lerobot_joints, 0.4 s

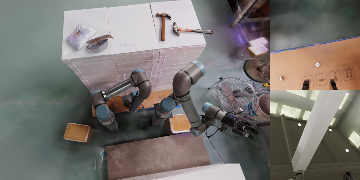R joints -60 -93 132 -247 -86 337, -333 -644 1205, -72 -50 47, 35 -86 -38, 62. L joints 18 -12 124 -201 -89 -62, 243 -31 272, 2 2 -100, 16 99 2, 33. Camera -340 44 2097, 38 -5 -92, -12 -99 0
{"right_j1.pos": -59.9, "right_j2.pos": -92.8, "right_j3.pos": 131.8, "right_j4.pos": -246.6, "right_j5.pos": -85.9, "right_j6.pos": 337.1, "right_grip.pos": 71, "left_j1.pos": 17.7, "left_j2.pos": -12.2, "left_j3.pos": 123.8, "left_j4.pos": -200.6, "left_j5.pos": -88.9, "left_j6.pos": -62.4, "left_grip.pos": 37}

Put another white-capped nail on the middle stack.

{"right_j1.pos": -59.9, "right_j2.pos": -92.8, "right_j3.pos": 131.8, "right_j4.pos": -246.6, "right_j5.pos": -85.9, "right_j6.pos": 337.1, "right_grip.pos": 71, "left_j1.pos": 18.7, "left_j2.pos": -3.0, "left_j3.pos": 116.7, "left_j4.pos": -203.5, "left_j5.pos": -90.3, "left_j6.pos": -60.9, "left_grip.pos": 37}
